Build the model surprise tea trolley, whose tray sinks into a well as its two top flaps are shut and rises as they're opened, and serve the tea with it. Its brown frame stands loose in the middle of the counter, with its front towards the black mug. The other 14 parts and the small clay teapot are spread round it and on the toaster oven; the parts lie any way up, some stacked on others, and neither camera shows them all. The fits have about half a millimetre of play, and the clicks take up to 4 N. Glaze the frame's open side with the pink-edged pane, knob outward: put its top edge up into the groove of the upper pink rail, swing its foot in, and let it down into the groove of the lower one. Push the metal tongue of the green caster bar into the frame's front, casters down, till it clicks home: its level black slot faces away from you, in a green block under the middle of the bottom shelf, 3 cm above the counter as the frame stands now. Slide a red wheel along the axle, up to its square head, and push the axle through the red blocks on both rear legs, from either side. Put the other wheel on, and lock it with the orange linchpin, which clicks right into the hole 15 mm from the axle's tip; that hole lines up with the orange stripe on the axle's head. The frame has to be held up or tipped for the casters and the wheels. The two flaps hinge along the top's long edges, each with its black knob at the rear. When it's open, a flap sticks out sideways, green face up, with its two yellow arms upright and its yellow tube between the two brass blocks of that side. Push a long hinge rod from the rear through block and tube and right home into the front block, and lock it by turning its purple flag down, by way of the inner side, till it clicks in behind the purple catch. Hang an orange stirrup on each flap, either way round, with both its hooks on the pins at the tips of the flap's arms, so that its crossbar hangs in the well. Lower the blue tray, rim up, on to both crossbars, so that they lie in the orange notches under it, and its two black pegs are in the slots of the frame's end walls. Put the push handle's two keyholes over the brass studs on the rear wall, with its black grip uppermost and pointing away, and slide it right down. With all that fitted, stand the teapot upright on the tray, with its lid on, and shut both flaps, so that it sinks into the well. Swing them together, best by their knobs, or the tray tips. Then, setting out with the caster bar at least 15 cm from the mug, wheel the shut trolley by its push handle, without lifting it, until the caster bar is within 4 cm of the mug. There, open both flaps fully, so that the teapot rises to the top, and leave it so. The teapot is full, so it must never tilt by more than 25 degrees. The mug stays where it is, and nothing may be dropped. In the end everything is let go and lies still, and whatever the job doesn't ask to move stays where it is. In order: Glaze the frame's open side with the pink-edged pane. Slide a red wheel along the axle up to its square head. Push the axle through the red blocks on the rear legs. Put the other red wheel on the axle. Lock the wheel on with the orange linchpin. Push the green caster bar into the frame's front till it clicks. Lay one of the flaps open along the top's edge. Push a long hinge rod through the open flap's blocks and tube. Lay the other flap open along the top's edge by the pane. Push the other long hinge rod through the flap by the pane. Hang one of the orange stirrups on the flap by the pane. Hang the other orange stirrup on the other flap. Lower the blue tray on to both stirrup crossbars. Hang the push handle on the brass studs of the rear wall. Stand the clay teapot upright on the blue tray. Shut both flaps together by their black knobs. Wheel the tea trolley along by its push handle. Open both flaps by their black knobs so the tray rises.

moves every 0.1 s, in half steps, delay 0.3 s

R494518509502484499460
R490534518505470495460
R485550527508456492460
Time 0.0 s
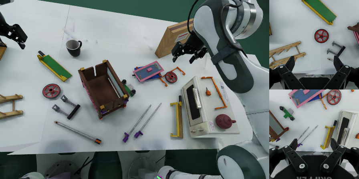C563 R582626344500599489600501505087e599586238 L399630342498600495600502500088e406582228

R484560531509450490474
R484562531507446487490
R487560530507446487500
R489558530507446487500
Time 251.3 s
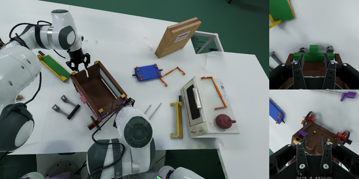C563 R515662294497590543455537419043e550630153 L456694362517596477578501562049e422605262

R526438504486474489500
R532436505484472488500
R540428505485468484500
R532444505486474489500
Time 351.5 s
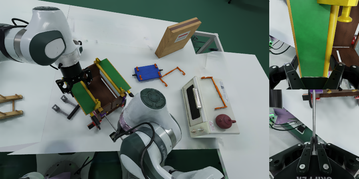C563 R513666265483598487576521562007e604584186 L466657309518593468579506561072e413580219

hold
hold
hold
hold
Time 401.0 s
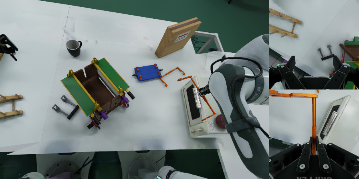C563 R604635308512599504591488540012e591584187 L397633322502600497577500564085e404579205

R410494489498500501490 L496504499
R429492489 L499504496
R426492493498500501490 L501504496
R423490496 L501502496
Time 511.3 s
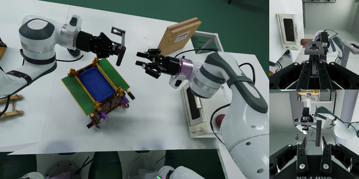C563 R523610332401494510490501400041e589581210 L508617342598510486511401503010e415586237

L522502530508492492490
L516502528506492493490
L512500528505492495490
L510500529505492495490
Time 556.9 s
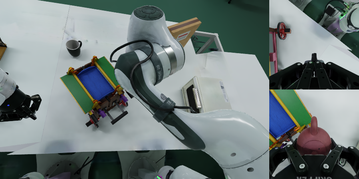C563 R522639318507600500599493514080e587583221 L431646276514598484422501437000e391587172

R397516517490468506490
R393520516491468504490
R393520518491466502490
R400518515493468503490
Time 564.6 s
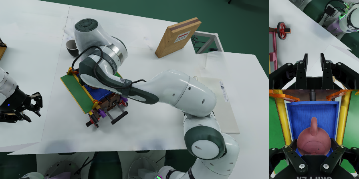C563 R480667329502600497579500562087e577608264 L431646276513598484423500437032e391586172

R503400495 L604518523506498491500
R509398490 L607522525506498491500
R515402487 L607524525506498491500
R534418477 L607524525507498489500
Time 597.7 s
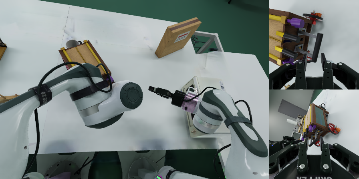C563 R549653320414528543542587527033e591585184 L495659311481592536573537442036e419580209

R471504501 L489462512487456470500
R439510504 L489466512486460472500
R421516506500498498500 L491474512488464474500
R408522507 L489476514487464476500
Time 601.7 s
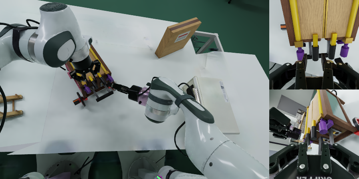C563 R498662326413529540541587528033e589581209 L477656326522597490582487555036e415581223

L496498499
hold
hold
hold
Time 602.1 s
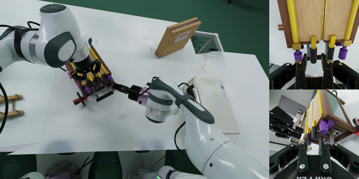C563 R498662326413529540541587528033e589581209 L477657327523597491581486556036e415581223

hold
hold
hold
hold
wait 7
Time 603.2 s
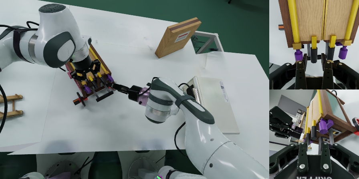C563 R498662326413529540541587528033e589581209 L477657327523597491581486557036e415581223

R489504504 L502512499
R478506507 L505524497
R469510511 L509532498
R467512519 L511534496
R467514525 L513530497
R475514527 L513520499
R477514527 L512518501
R479514528 L512518501
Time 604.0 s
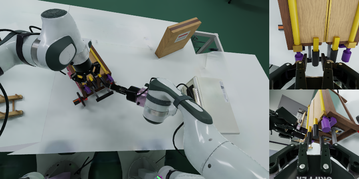C563 R494662325412528539540587528033e588581210 L477661326523597491581486557036e415581223

R477514527 L512520501
R475514527 L514522501
R478514525 L514518501
R482512523 L512514501
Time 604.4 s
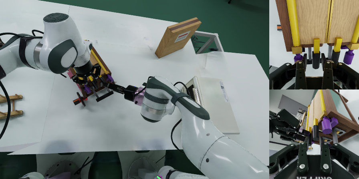C563 R492663326412528539540587528033e588582213 L477663326523597491581486557036e415581222

R487512520 L510514500
R490510518 L508512500
R492508517 L508512500
R492508517 L508512500
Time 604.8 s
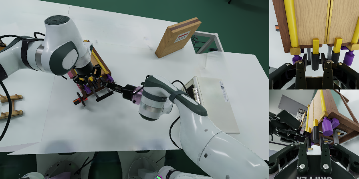C563 R490664327412528539540587528033e588582216 L478665326523597492581486557036e415581222

R491508512 L506512499
R492506508 L504510501
R495504505 L501506502
hold
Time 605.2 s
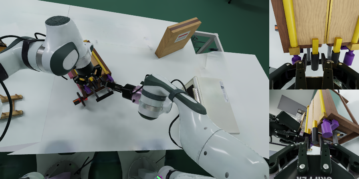C563 R490664329413528540541587528033e588582217 L479665326523597491581486557036e415581223

L498496501
L498494501
R503498497 L498492501
R503498497 L498492501
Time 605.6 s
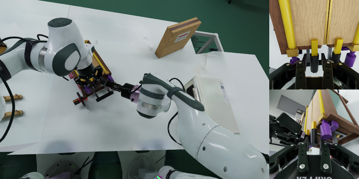C563 R489665330413529540541587528033e588582219 L479667326523597490581486556035e416581224

R503498497 L498492501
R504498499 L498492501
R504498499 L498494501
R504498499 L498494501
R504498499 L498496500
R504498499 L496498499
R503498497
R503500497
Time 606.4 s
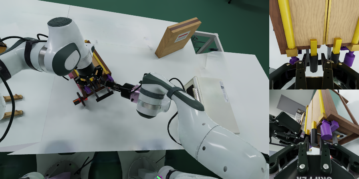C563 R489665330413529539541587528033e588582219 L479666326523597491581486556035e416581224

R501500496
R501502496
R501502496
hold
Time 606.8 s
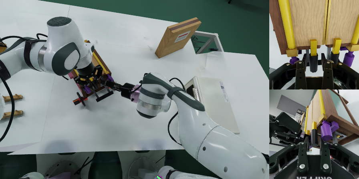C563 R489665330413529540541587528033e588582219 L479666326523597491581485556035e416581224

hold
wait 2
R500500500500500502467 L500500500500500500465
R500500500500500502467 L500500500500500500465
R500498500500500502468 L500500500500500500466
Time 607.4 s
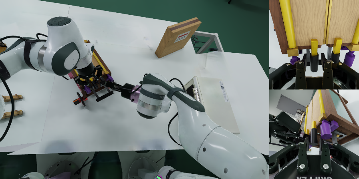C563 R489665329413529540542586528033e588582219 L479666326523597491581486556035e416581224

R500500500500500500481 L500500500500500500481
R500500500500498500481 L500500500500500500481
R500500500500498500481 L500500500500500500481
hold
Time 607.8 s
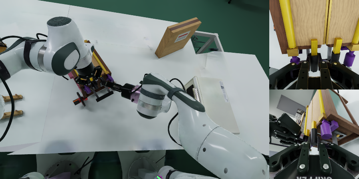C563 R489665329413529540541587528019e588582219 L479666326523597491581486556019e416581224

hold
hold
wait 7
R500494502 L500494500
R500490502 L498490500
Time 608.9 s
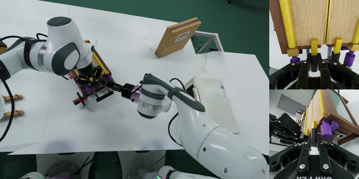C563 R489665329413529539541586529019e588582219 L479666326523597491581486556019e416581224

R503480503 L497480497
R505472505 L493472496
R510462509 L487466493
R515456514 L484462490
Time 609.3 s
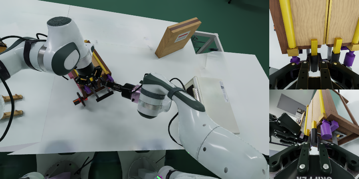C563 R490665329412529538541587529019e589582218 L479666326523597491582486556019e416581223

R521454517 L478464487
R526456521 L475466484
R531462526 L470470480
R534464529 L466474480
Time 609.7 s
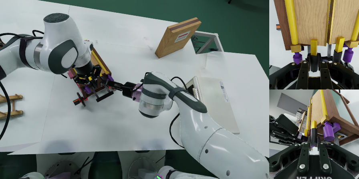C563 R490662330412529537541587529019e589582217 L478662325523597491582486556019e415581222

R540470532 L464480477
R543476535 L460486476
R545484535502506500490 L459492474
R547492536502506500490 L457498473
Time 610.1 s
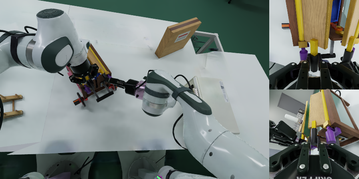C563 R493658331412529537541587529019e589582215 L475658323522597490582487556019e414580219

R547500536502506500490 L457504471
R547508536 L457510471
R546518533 L459518474
R542524532 L461524474
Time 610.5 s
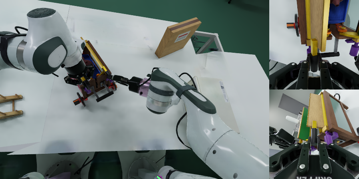C563 R498656335412528537540587529019e590582215 L470657320522597491582487556019e413579214

R538532530 L466530478
R534538529 L472534481
R529544525 L480536487
R522544522 L486534490503496497490
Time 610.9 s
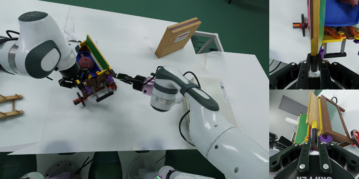C563 R503657338412528538539588528019e591582216 L465659316522597489582488555019e412579210

R514540518 L491528494503496495490
R509534514 L495524497505496495490
R505530512 L498522500505496495490
R502528509 L498522500505496497490
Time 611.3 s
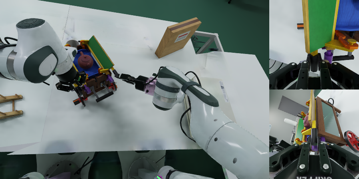C563 R506661340412528539540587528019e591582219 L462663314521597489583488555019e412579209

R502522509 L500516500503496497490
R500522508 L500516500
R498524508 L502518500
R498520508 L502518500
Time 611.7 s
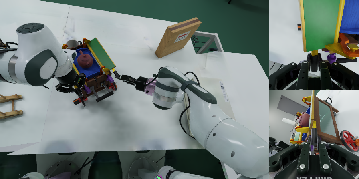C563 R507664340412529538541587528019e592582222 L461666314522597489582488555019e412579208

R498516508 L502516500
R498510508 L502512500
R498506508 L502510500
R498504508 L502508500
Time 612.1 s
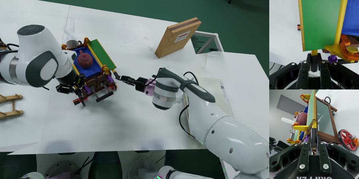C563 R507667340412529538541587527019e592582223 L461668314522597489582487555019e412579208

R499504506 L502506500
R499504504 L502504500
R499504504
R500504502
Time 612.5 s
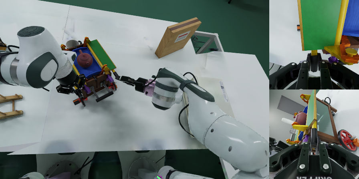C563 R507667341412528539540587528019e592583224 L461669314522597490582487556019e412579208

R500504502
R500504502
R500504502
R500504502
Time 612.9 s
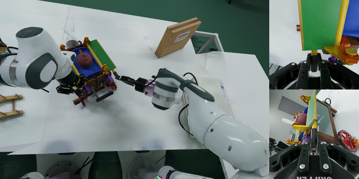C563 R507667341412527539540587529019e592583224 L461669314523597491581486556019e411579208

R500504502
R500504502
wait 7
R502502500498500500514 L502502499500502500514
R502502500498500500513 L502502499500502500513
R502502500498500500513 L502502499500500500513
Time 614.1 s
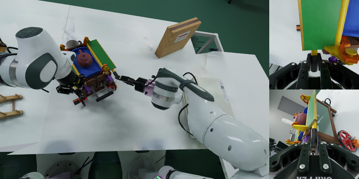C563 R507667341412528540540587529019e592583224 L461669314523597491581486557019e412579208

R498500500498500500507 L501500502500500500505
R497492497 L502492509
R497492495 L502488511
R497492495 L502488511
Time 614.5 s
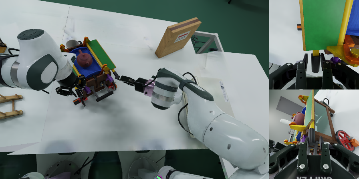C563 R507669342413529540541587528032e592583225 L461671313523597490581487556032e412579208

R497492495 L500488508
R497492495 L501490506
R499492496 L499494504
R499492498
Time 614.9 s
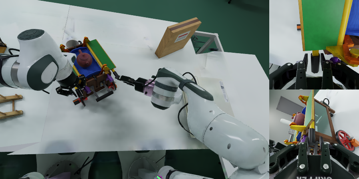C563 R507669342413529540541587528032e592583225 L462670314523597491581486556032e412579208

R526482486 L491470502
R552474473 L485442505
R565472468 L481432502
R584456458 L467416492
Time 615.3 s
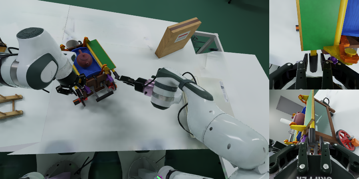C563 R507669341413529539541587527032e592583224 L462668315524597492581485556032e412579208

R594444452 L454406485
R598424451 L437400473
R598410451 L424400464
R594402452 L416404457499504504500
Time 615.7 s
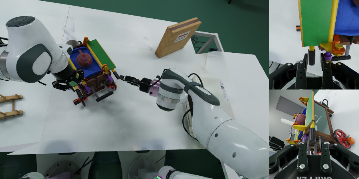C563 R516664339413530540542586527032e592582216 L459658316525596492580484557032e411579206

R592402452 L412406454499506504500
R565432460 L435436464499506504500
R539462466 L459466474499506504500
R517488473 L479492483499506506500
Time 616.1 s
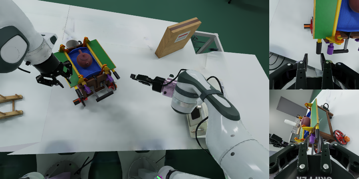C563 R527653336413530540542586527032e591581205 L450644313526596492580484558032e410579201

R507500479 L489504487497508505500
R506502485 L490506489497508505500
R507500487 L490506489497508505500
R509496490 L493504494499506504500
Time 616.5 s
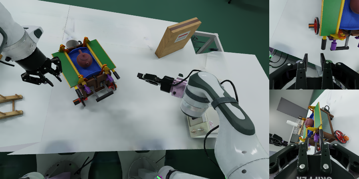C563 R533646333414530541543586527032e590582197 L445637311526596493579483559032e409579197

R508496494 L497502497
R505496497
hold
hold
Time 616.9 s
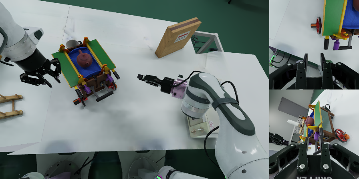C563 R534647332413529539541587527032e590582196 L444638309524597491581485556032e409579197

hold
hold
hold
hold
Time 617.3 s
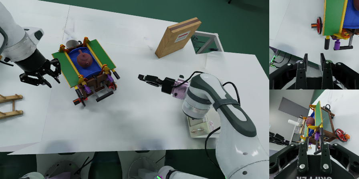C563 R534646332413529540541587527032e590582196 L444638309523597491582486556032e409579197

hold
hold
hold
hold
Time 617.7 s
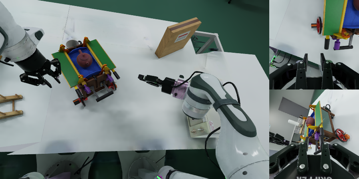C563 R534646332413529540541587527032e590582196 L444638309523597491582486556032e409579197

hold
hold
hold
hold
